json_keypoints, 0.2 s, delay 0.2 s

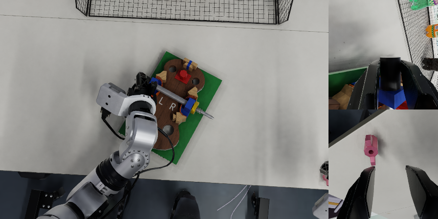R 257 -371 79, 25 -4 -97, 33 94 5, 36. L 369 72 80, 77 24 -59, 64 -22 74, 22. Camera 144 -33 823, 22 5 -97, 21 -98 0
{"right": {"points": [227.9, -366.3, 195.1, 248.0, -397.1, 77.5, 266.7, -344.5, 80.3]}, "left": {"points": [276.2, 43.5, 150.9, 381.9, 67.7, 95.3, 355.3, 77.0, 64.5]}}

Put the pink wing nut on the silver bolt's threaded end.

{"right": {"points": [217.4, -383.1, 187.3, 239.1, -418.1, 71.1, 254.9, -364.6, 71.4]}, "left": {"points": [276.1, 43.8, 150.8, 378.2, 69.1, 91.0, 358.8, 75.9, 68.6]}}
